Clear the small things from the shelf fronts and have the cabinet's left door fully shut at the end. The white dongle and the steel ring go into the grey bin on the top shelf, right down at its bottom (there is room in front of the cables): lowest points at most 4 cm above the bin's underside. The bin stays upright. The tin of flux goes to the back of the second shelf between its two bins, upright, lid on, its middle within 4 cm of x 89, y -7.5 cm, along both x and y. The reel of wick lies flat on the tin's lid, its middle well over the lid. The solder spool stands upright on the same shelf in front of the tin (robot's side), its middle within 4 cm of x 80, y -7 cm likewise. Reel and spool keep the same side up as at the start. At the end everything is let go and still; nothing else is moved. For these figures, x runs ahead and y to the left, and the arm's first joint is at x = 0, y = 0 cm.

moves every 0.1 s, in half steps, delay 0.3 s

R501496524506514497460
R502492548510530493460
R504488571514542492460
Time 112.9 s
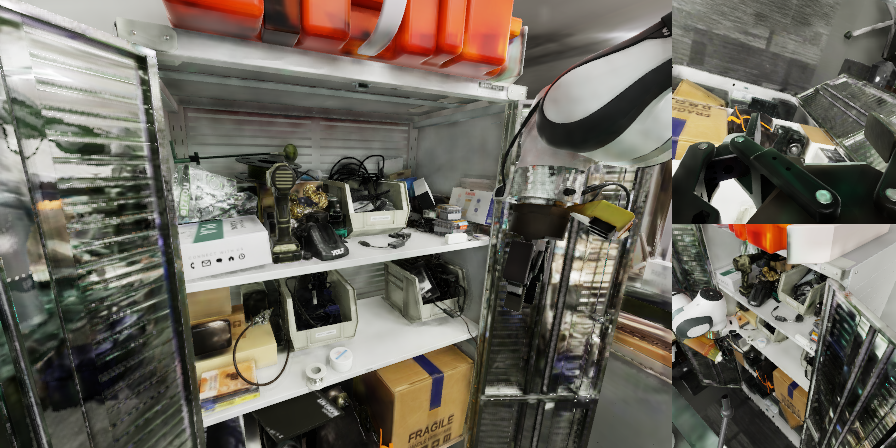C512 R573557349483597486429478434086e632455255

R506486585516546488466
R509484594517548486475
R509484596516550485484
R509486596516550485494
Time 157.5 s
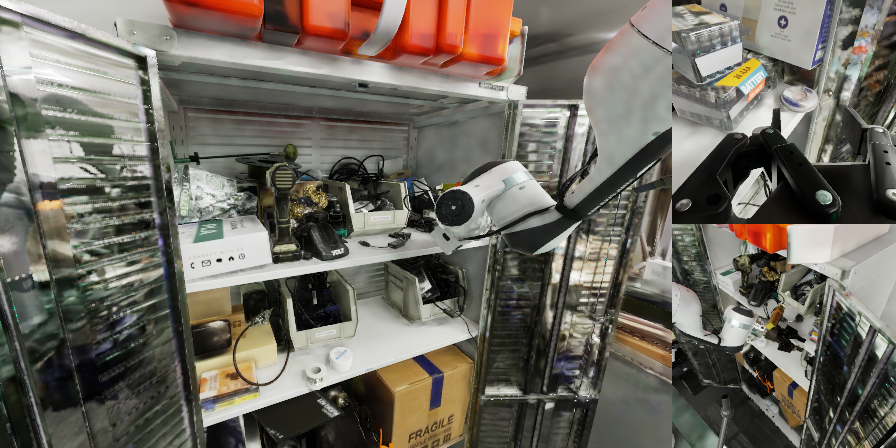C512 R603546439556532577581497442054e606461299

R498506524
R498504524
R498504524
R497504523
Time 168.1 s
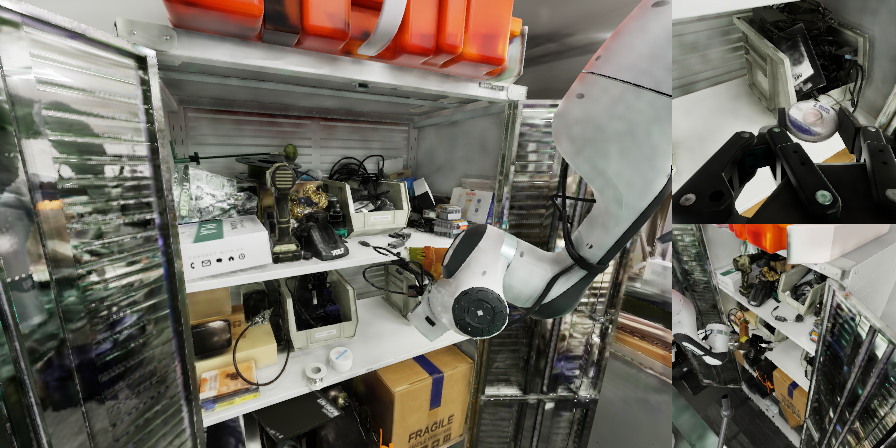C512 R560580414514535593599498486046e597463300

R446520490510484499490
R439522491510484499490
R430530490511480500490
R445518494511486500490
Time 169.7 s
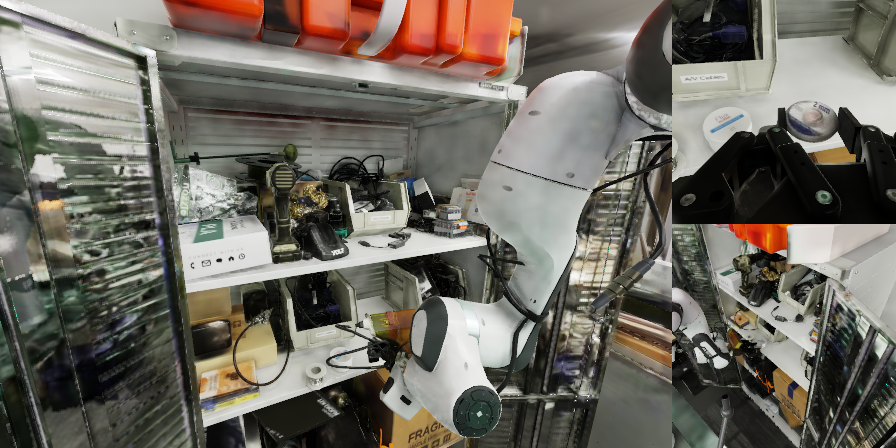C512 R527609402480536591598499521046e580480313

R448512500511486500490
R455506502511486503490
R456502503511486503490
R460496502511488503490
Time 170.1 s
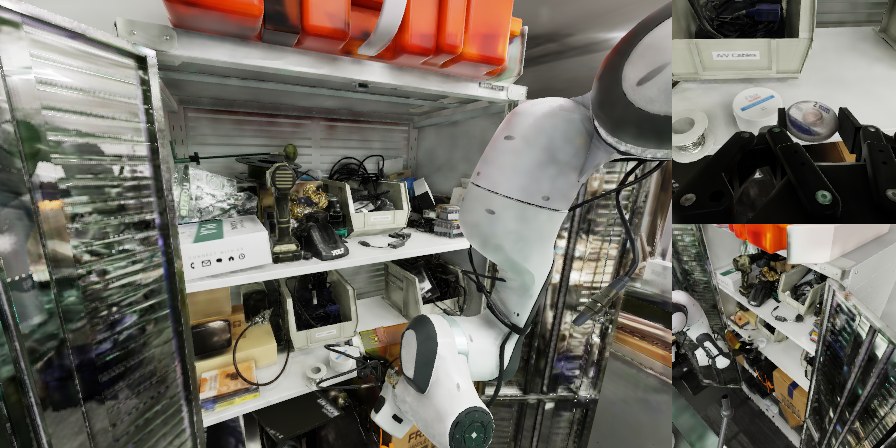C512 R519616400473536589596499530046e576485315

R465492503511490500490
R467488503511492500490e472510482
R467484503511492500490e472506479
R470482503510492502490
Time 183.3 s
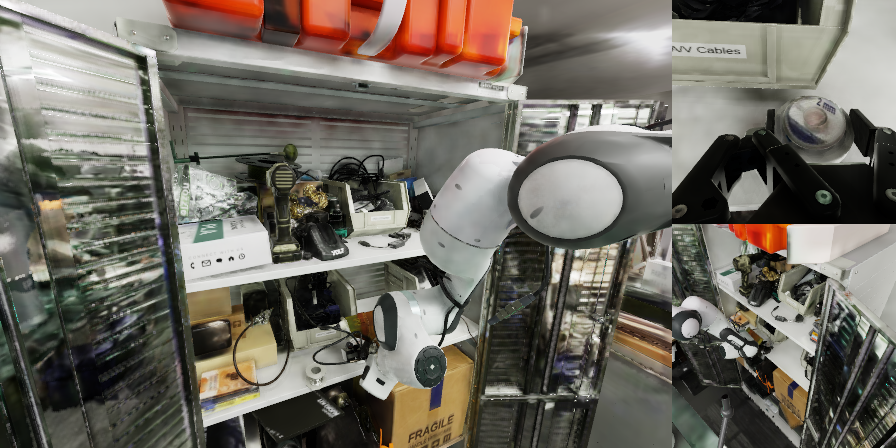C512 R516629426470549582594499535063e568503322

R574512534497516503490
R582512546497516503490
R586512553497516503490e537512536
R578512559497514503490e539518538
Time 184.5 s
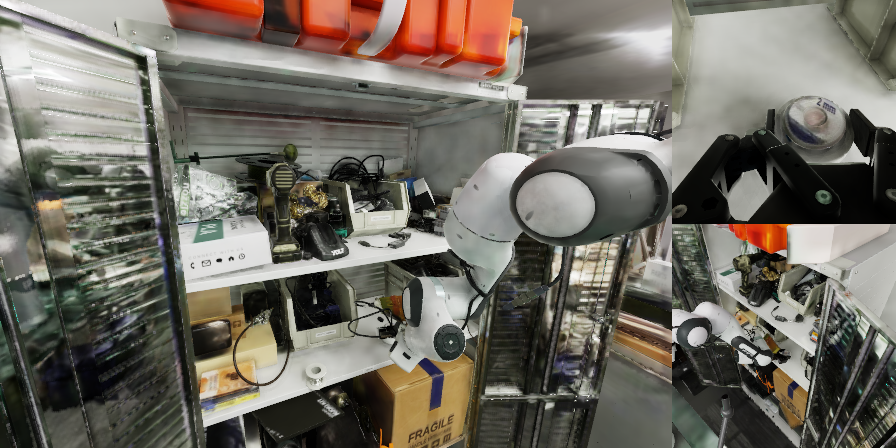C512 R542627447485549586598500518063e577506331

R468520585500494500490
R470524581500494500490
R471524574500494500490e529600539
R477526566e530596535
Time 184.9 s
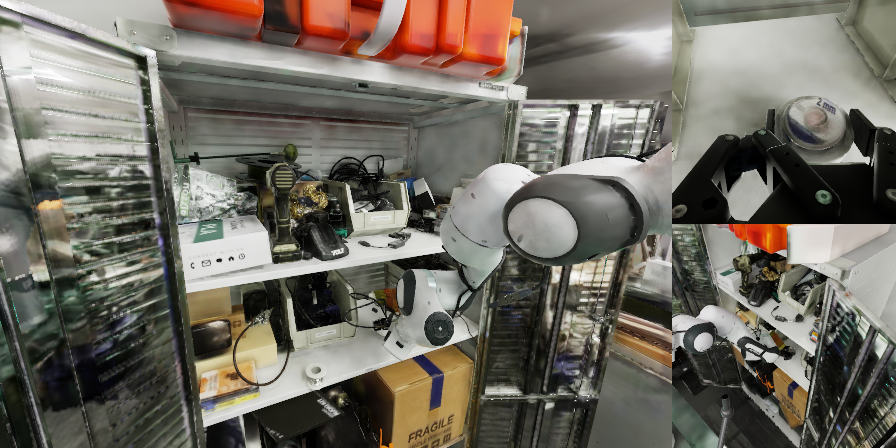C512 R538627456483550585598500520063e578513334

R483524558
R487522551499496501490
R489520544
R489518538
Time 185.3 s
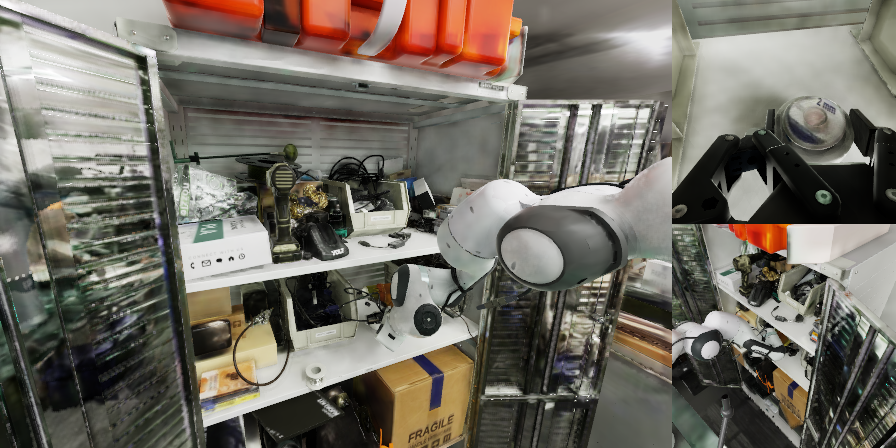C512 R535627464482550585598499522063e580522337

R492516535
R493516534501496501490
R498516530
R501516527
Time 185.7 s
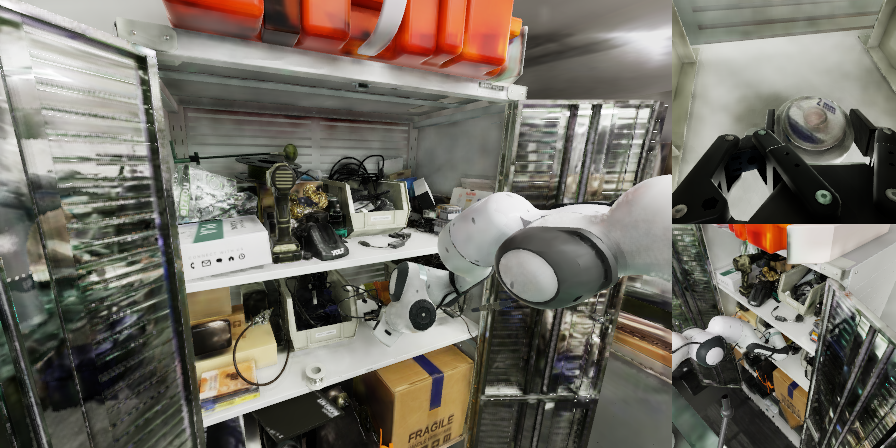C512 R532628468481550584597500522063e581528339

R502516523
R504518518501498501518
R504518516500498500518
R505518514500500500518
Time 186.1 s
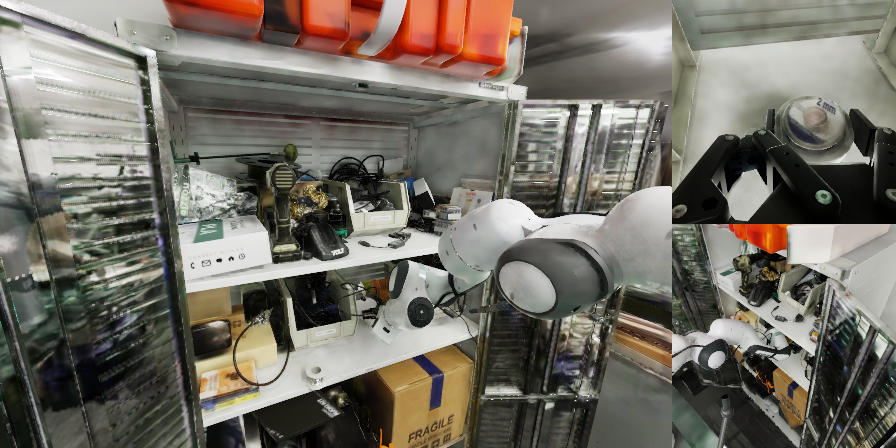C512 R531627470480550584597500524063e582532340

R505518511501500499512
R505518511
R507518510
R505518509
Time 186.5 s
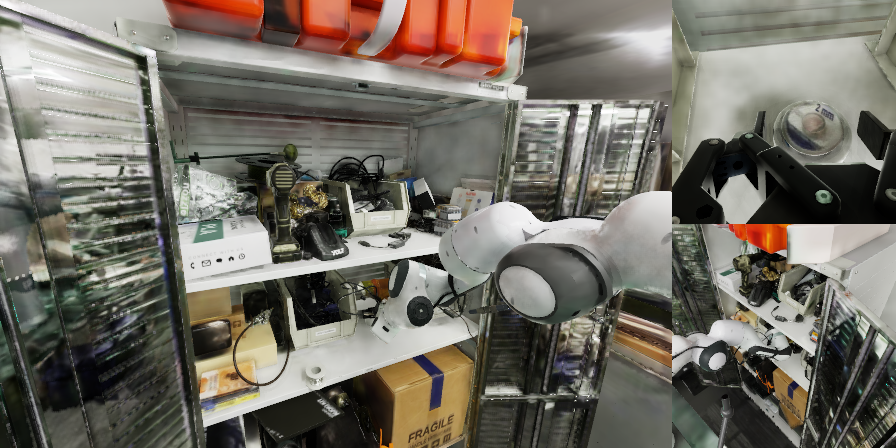C512 R531627471479550584597500524081e583533340

R505518509
R504514507
R504512507
R504512507
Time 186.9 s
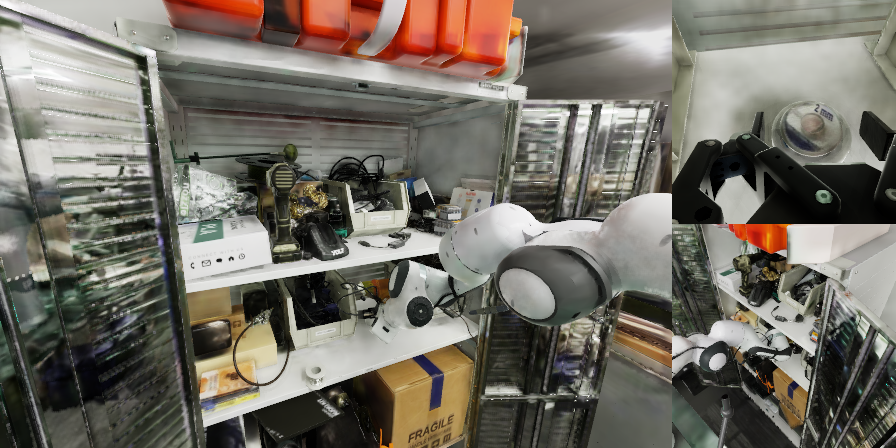C512 R532628471480550584597500524080e583534340

R504512507
R503510506
R500506503
hold
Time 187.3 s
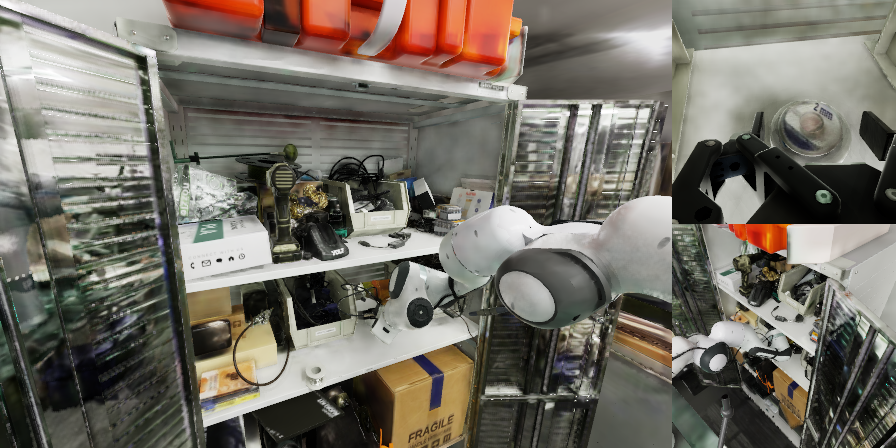C512 R532629471480550584597499524080e583535340

hold
hold
hold
hold
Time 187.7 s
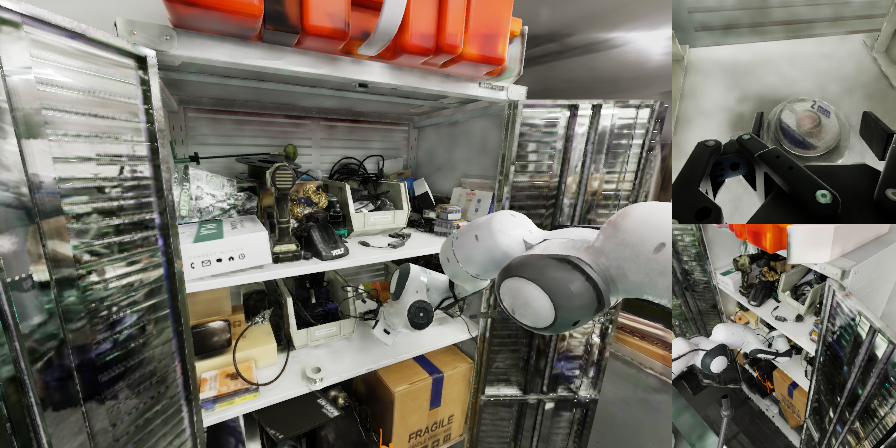C512 R532630472480549585597499524080e584537340

R505494470
R511492442
R519486416
R524472395
R521464403
R521456392497504503500
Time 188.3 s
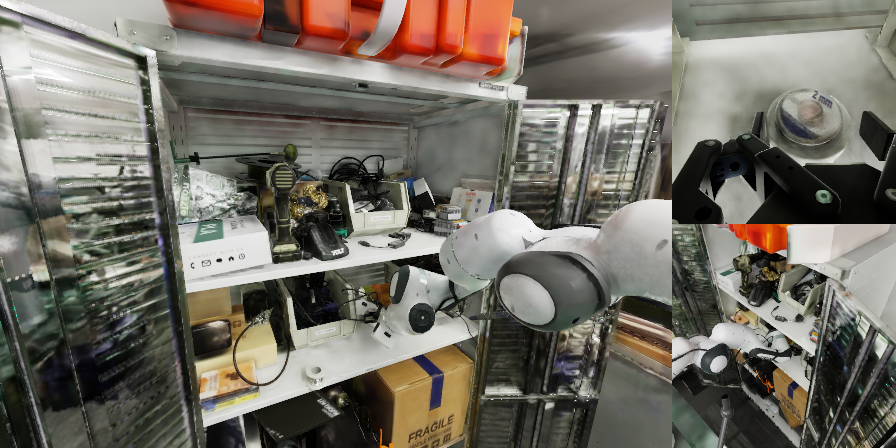C512 R533632469479549585597499525080e583533340

R526452385e498348460
R527454383e501354458
R526454373500504503500
R525454369
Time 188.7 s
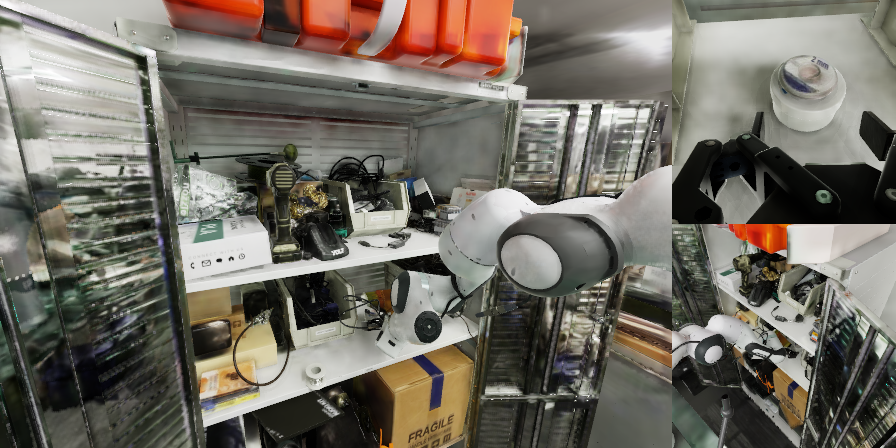C512 R534631459481550584597498523080e581521337

R522452366
R509452364501502504491
R496452366501500504491
R492452375503498506492
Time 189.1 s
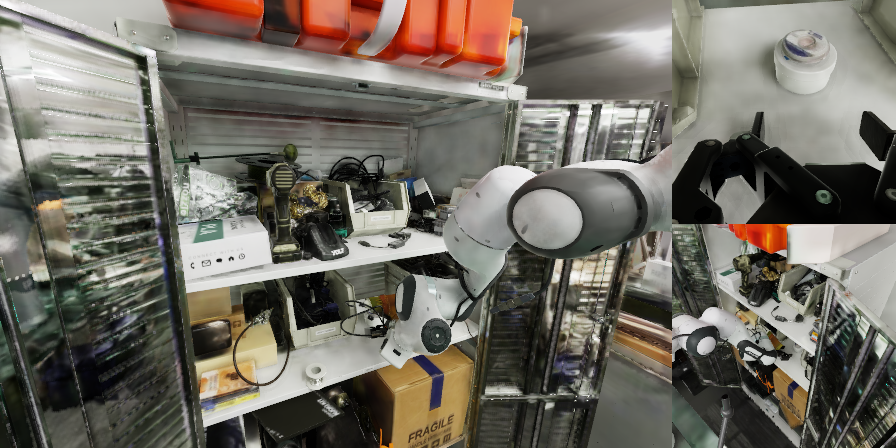C512 R536630446482551584598498522080e580509333

R479454385503496506500
R469458392503494506500
R460460397503492506500
R453462401503490506500e500440456
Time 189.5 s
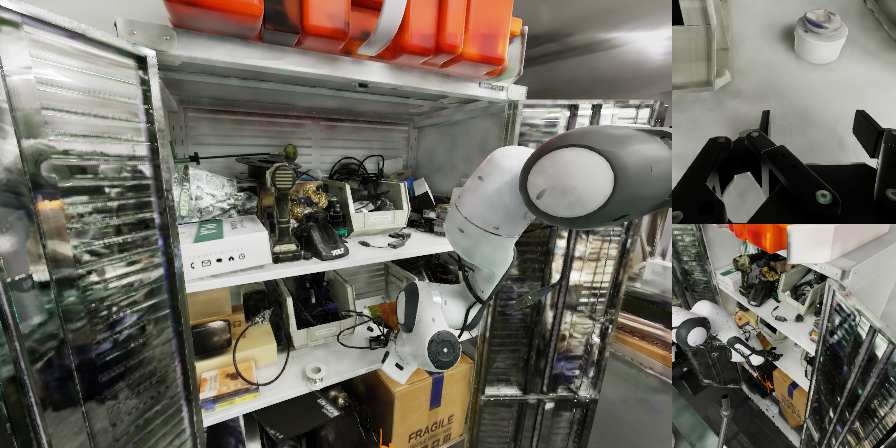C512 R532628432480552583597498525071e577500328

R450462404503490506500e498446458
R450464407503488506500
R469466427503492503500
R468466428504490502500
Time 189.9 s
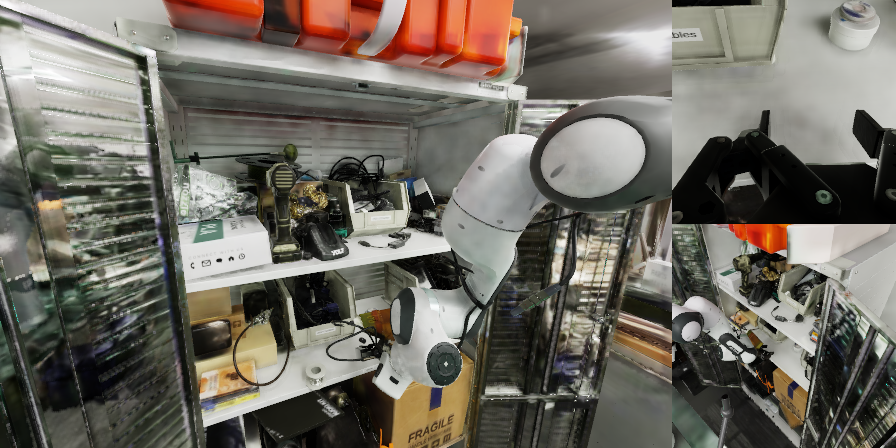C512 R522627420475552582595499530071e575496324

R464466424504490502500
R454466417504488502500
R468466428504490502500
R465466428504490502500
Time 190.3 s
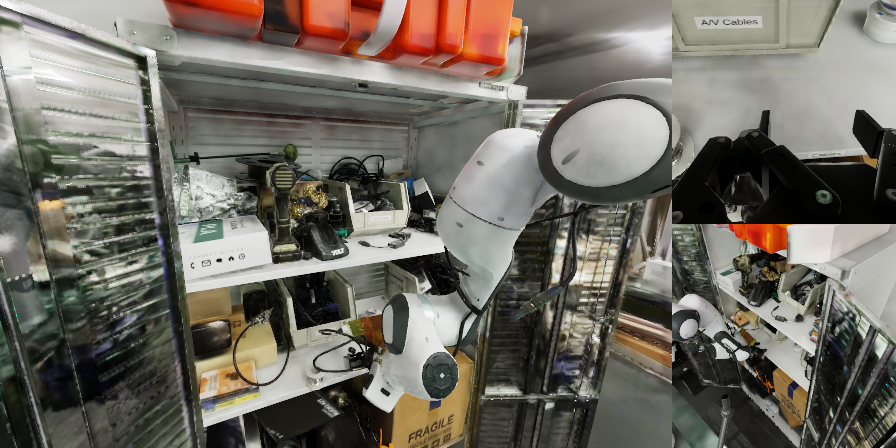C512 R514627412470552580594500535071e573494321

R464466427504490502500
R460466423504488502500
R471468431504490502500
R476468437504492502500
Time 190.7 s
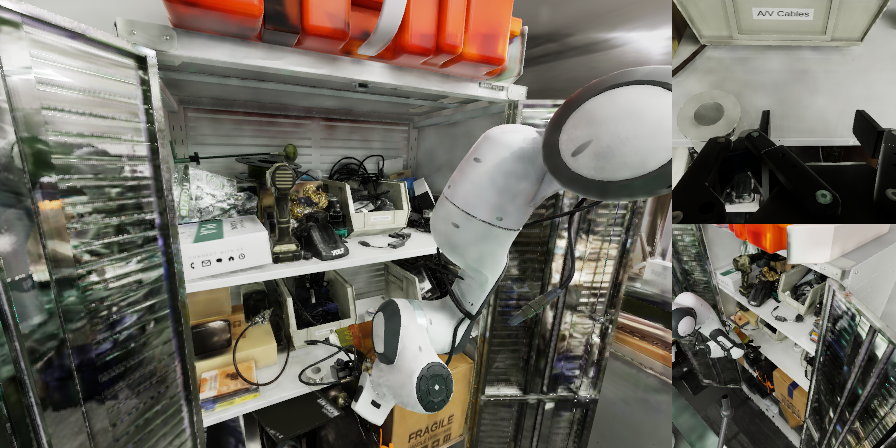C512 R505626404465552578591500541071e571493319

R483470444504494502500
R487470449504494502500
R490470452504494502500
R497470456504496502500
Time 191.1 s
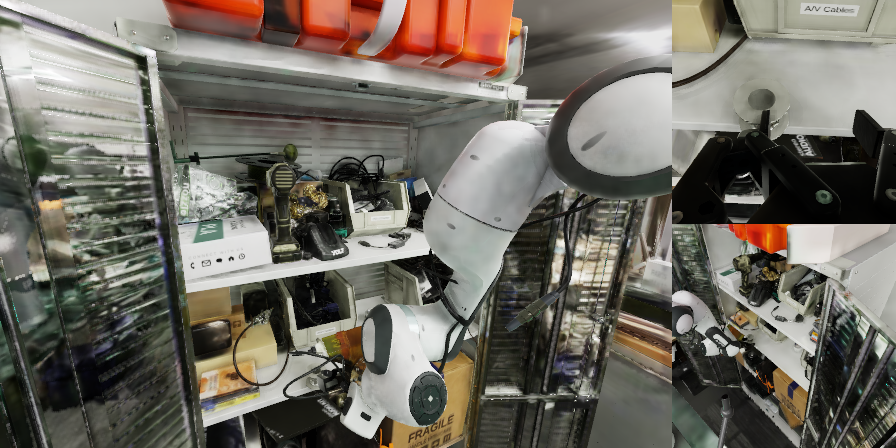C512 R497626397461552576589500546071e569493316

R501470460
R504470463504498502500
R504470463
R505470465504496502500
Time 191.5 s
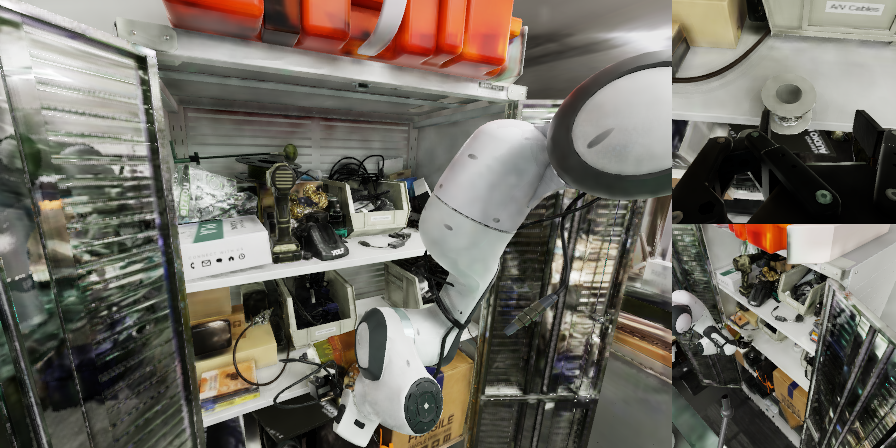C512 R493626393459552575588500548071e568493315

R505470465
R509470469
R512470472
R515470475
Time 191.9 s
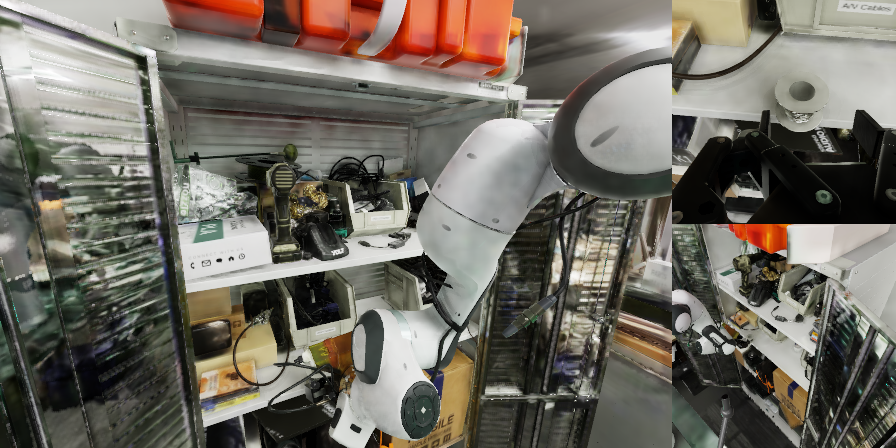C512 R491625391458552574587500550071e567493315

R518470478
R518470478
R518472478
R519476476
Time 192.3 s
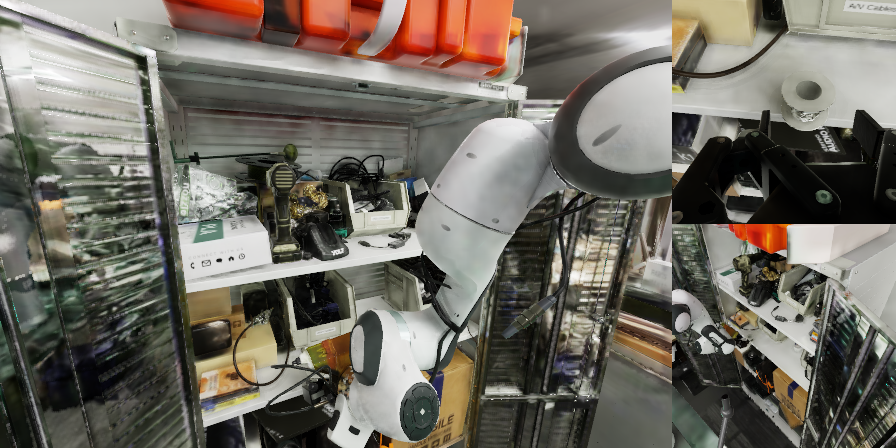C512 R490625391457552574587500550071e567492314

R519486476
R522498479
R517508486
R511512495
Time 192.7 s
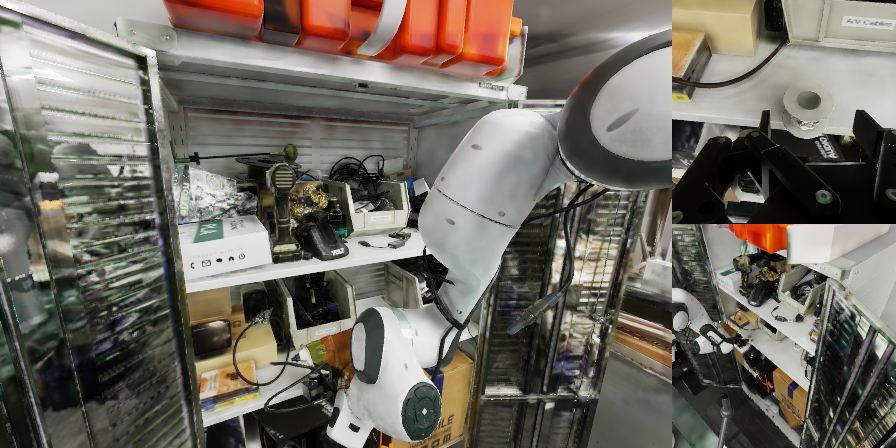C512 R490621389456549575586499550071e568490313

R504512502
R497508503
R494506503
R493504501
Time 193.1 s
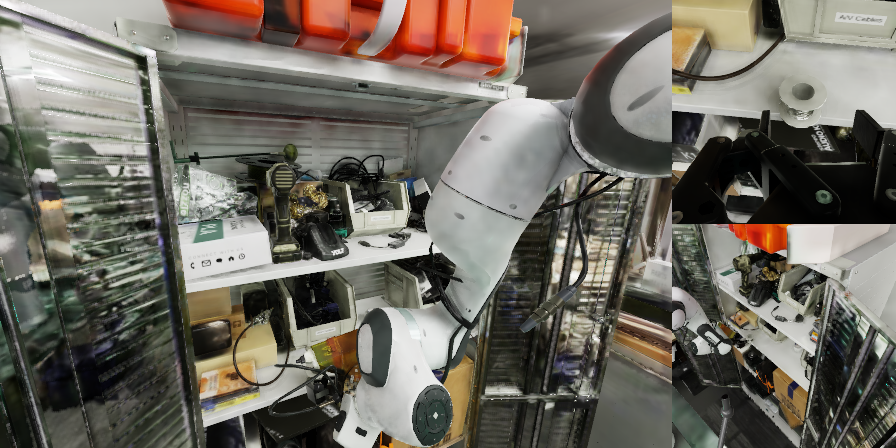C512 R493621387457550575587500550071e569488312

R494504503
R494504503
R496504504
R496504504
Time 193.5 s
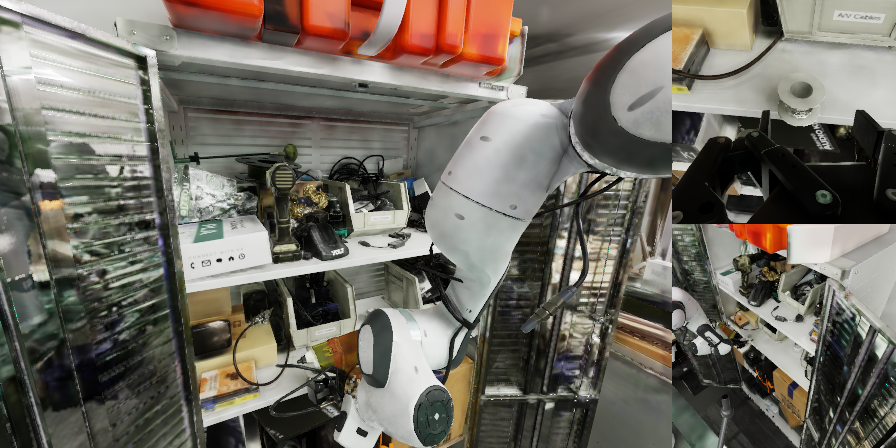C512 R493621387457550575587500550071e569488311

R494504503
R494506503
R496506501
R496506501
R497504500
hold
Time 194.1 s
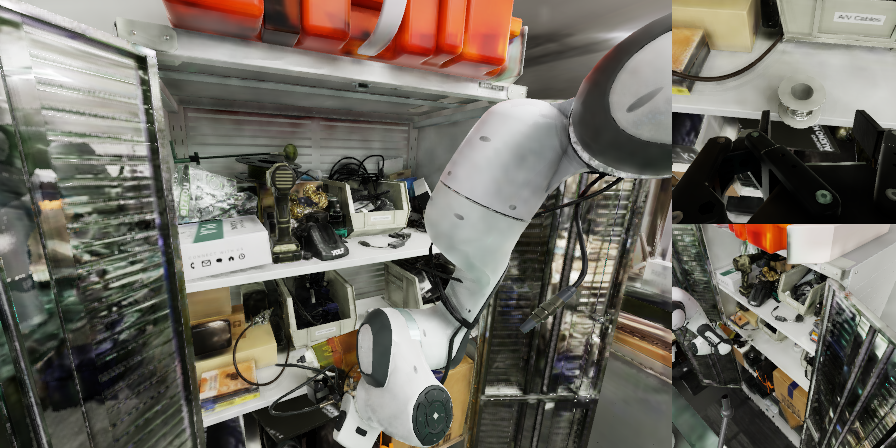C512 R493621388457550575587500550071e569488312

hold
hold
hold
R488508520
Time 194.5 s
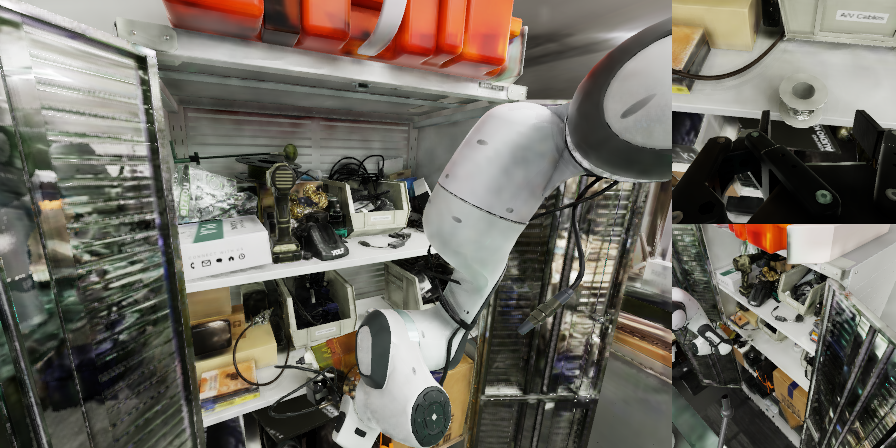C512 R492622388457550575587500550071e568489312

R479514536
R475518543
R476526545
R479530539
R482530534
R488524525
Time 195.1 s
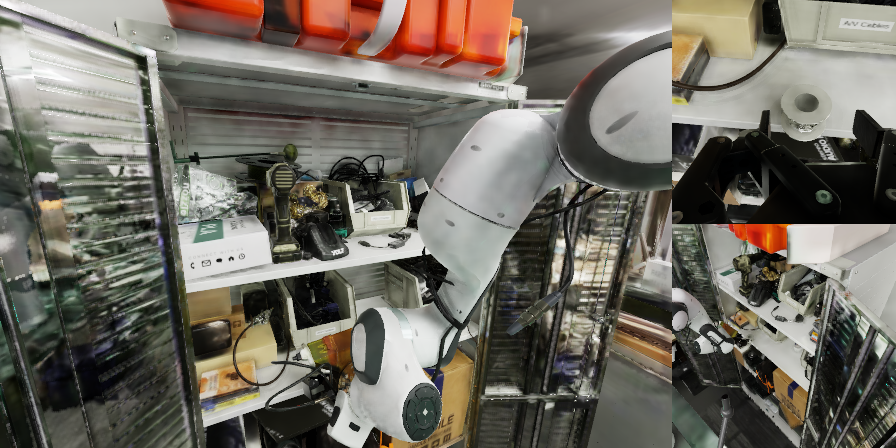C512 R489622393456549576587500550071e567492313

R492520521
R495518521
R495516521
R497516523
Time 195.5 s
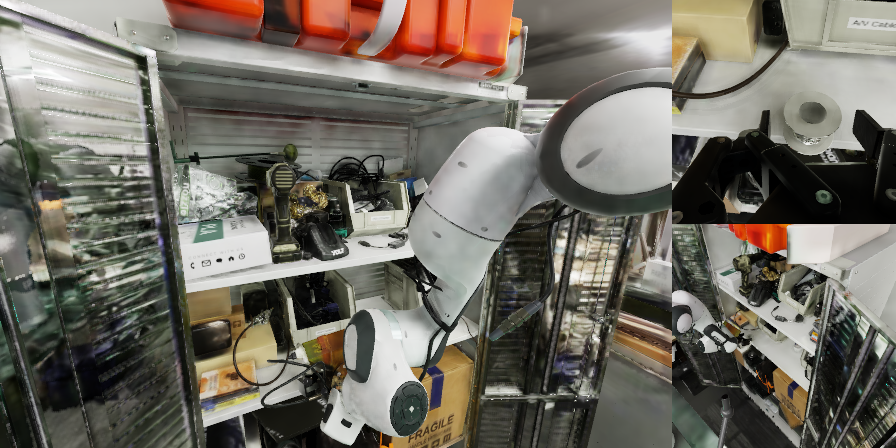C512 R487625396456549576587501550071e565497315

R495516521
R498516518
R500512514
R501510510
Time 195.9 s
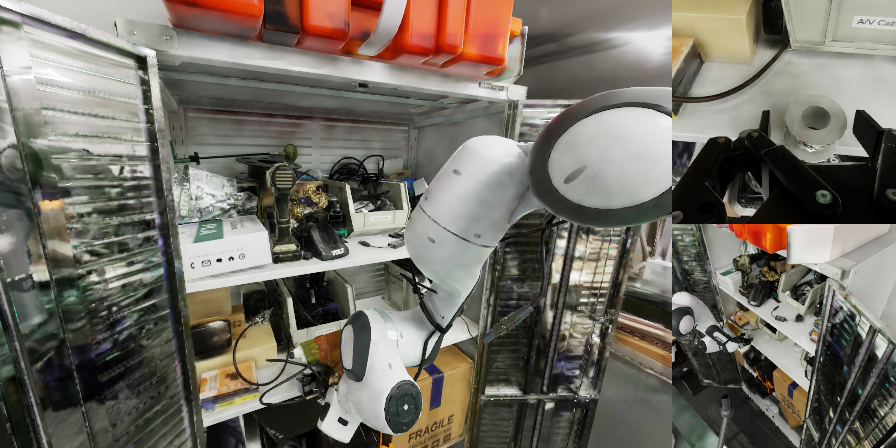C512 R485627398456549576587501550071e564499316

R504506507
R506504506
R506504506
R507504504
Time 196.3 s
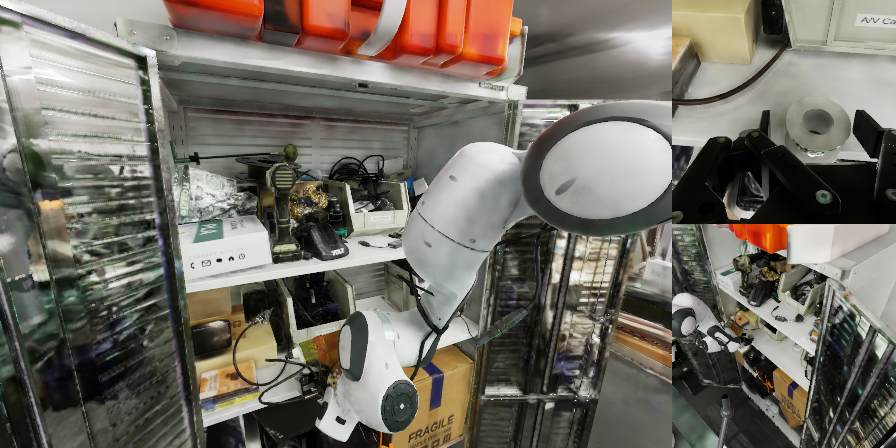C512 R484628399456549576587501550071e564501317

R506502506
R503502503
hold
R497502497
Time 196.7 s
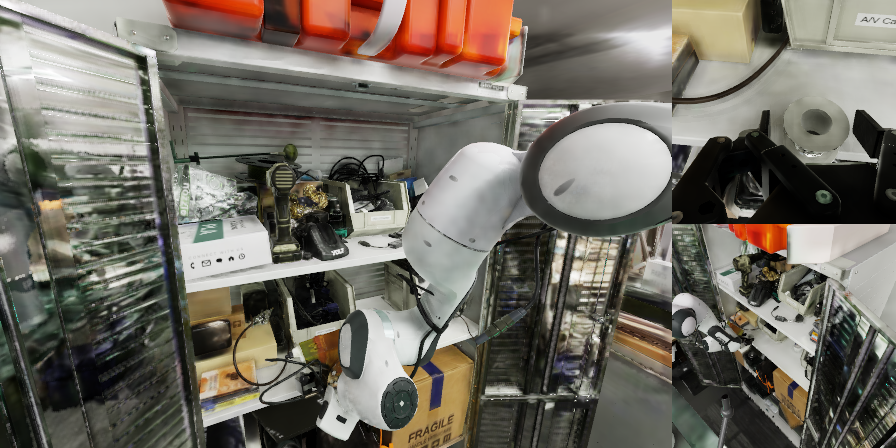C512 R485628400457550575587500550071e564501317

R499502496
hold
hold
hold
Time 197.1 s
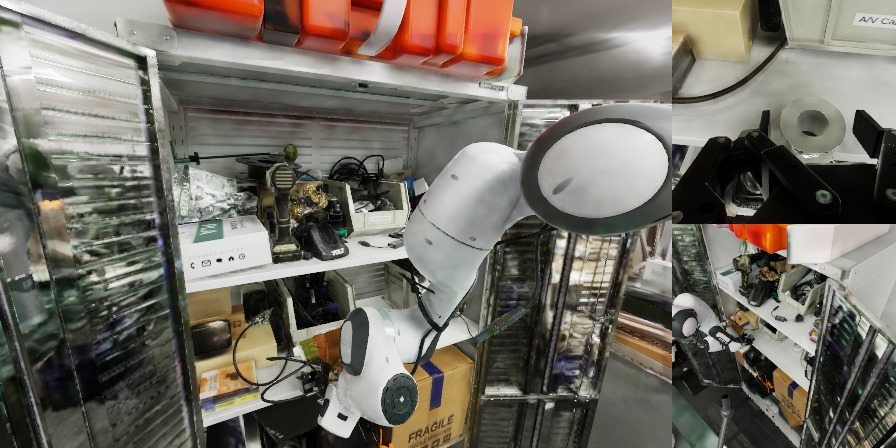C512 R485628400457550575586500550071e565501318

hold
R501498501500500500460
R501498501500500500460
R500498500500500500460
R500498500500500500460
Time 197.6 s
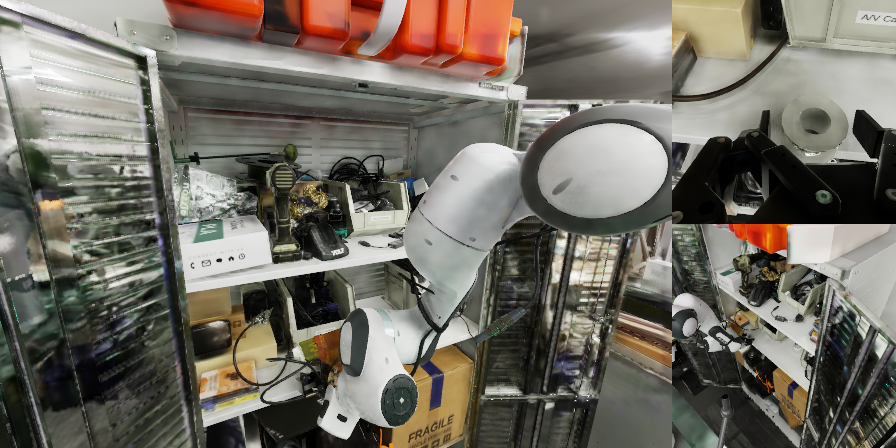C512 R485628400457551575586500550068e565501318

R504478504500500500460
R507456510500502500460
R532450528500506500460
R556448541500510500490
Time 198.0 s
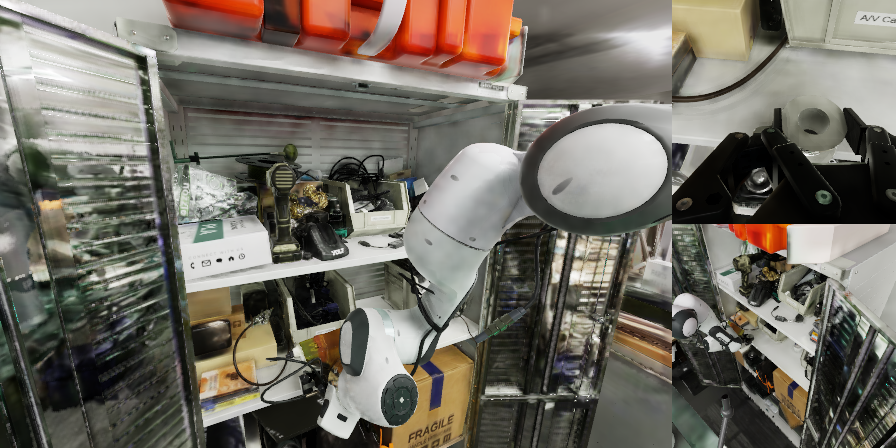C512 R485628400457550575586500550053e565501318

R560458537500510500490
R574470537500512500490
R580480535499514499490
R583484535499514499490
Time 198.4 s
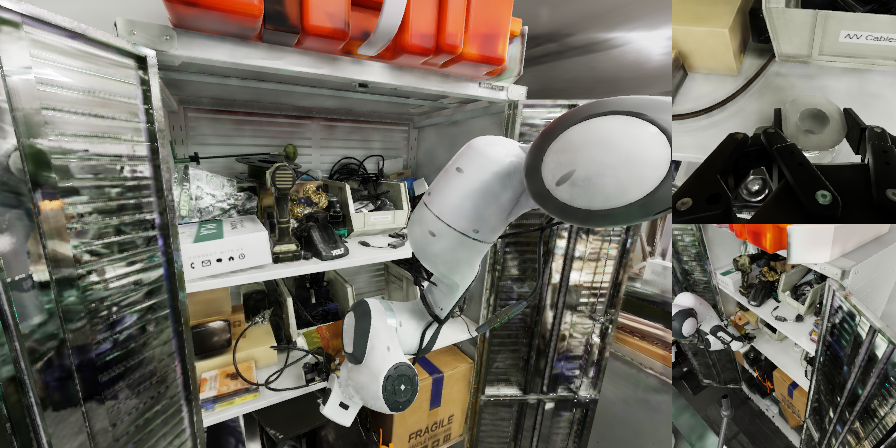C512 R489624406459550576588500548053e567499319

R588482538499516501490
R591480541499518501490
R590480539498518504490
R591480541498518504490
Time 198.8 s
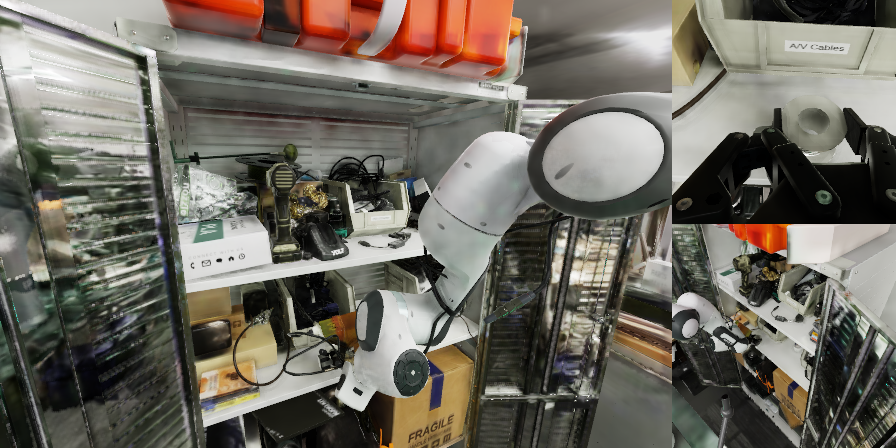C512 R500624413464550579591498542053e571498321

R591480541498518504490
R587480539498518504490
R588480538498518504490
R588480538498518504490
